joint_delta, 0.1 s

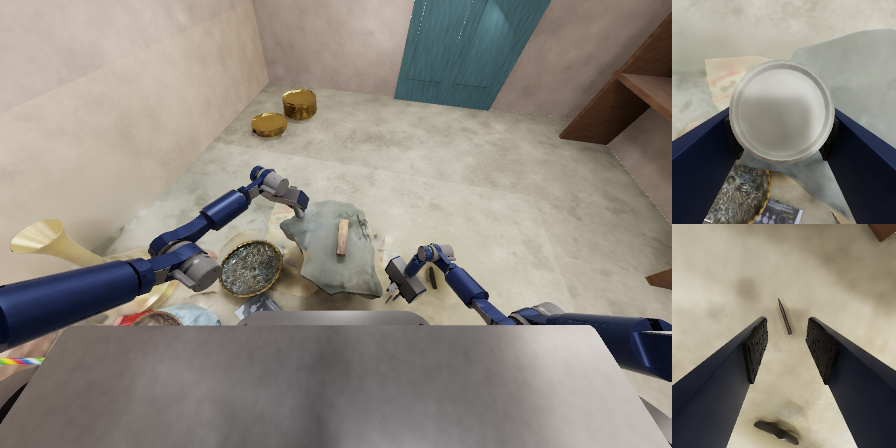R joints -73 82 70 -52 23 70 -110, 424 -247 64, -8 12 -99, 89 46 -2, 36. L joints -133 -105 122 -39 -10 56 -14, 713 150 284, 39 -20 -90, -33 -94 7, 44. Torso joints 55. Base. Camera 120 -1 973, 59 -1 -81, 0 -100 1

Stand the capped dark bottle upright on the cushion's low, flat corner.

R500500500500500500500499 L500499500507500494500456 B500500500
